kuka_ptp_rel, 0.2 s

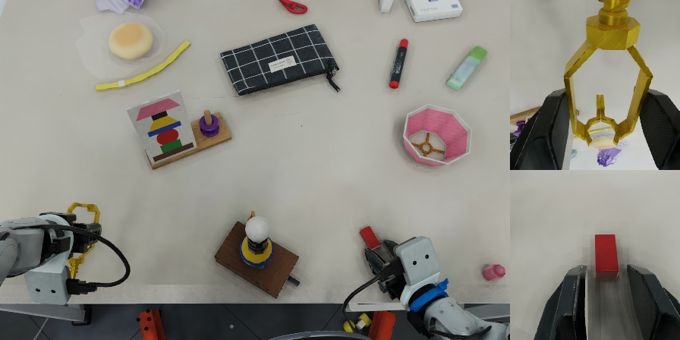R joints -53 -89 121 -31 59 -44 -35, 217 -194 18, 84 24 -49, 28 -96 0, 33. L joints -98 96 -100 -4 75 -51 -2, 302 265 78, 41 -7 -91, 22 97 2, 46. Camera 76 32 671, 43 -7 -90, -15 -99 0

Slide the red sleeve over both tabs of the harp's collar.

R: PTP_REL {A1 -0.28, A2 0.08, A3 -0.19, A4 0.11, A5 0.16, A6 0.07, A7 0.09}
R: GRIP(33.5)
L: PTP_REL {A1 -0.03, A2 0.05, A3 -0.02, A4 -0.03, A5 -0.11, A6 0.04, A7 -0.04}
L: GRIP(0.1)
